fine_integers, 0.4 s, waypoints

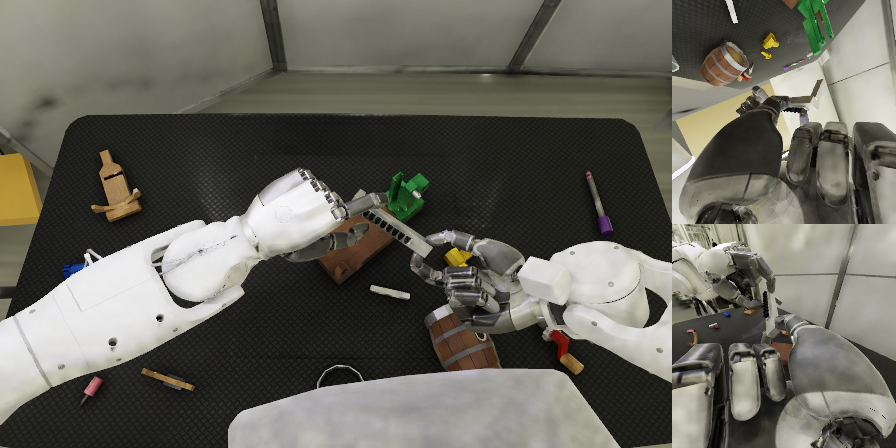R 416 -65 201, 51 84 19, 48 -46 75, 18, tips -38 -84 196, -35 -107 196, -18 -77 99, 1 -78 93, 19 -85 82. L 453 11 224, 39 -71 -59, 48 -40 78, 27, tips -46 80 196, -45 114 197, -21 74 101, -1 77 95, 18 83 84. Camera 176 52 786, 42 0 -91, 1 -100 0
41629,-6539,20134,-11340,-15622,-23251,1836,-3782,-8377,19619,-3540,-10700,19603,-1847,-7689,9923,126,-7829,9317,1908,-8482,8204,45326,1117,22428,20645,7935,1495,2743,-4635,7983,19602,-4481,11433,19675,-2097,7423,10136,-102,7677,9468,1756,8297,8359

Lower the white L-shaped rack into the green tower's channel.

41598,-6509,20149,-11353,-15606,-23297,0,-3828,-8293,19662,-3568,-10787,19640,-1847,-7689,9923,126,-7829,9317,1908,-8482,8204,44508,3109,28428,20688,7931,1532,3649,-4786,7715,19703,-4624,11788,19793,-2097,7423,10136,-102,7677,9468,1751,8306,8351
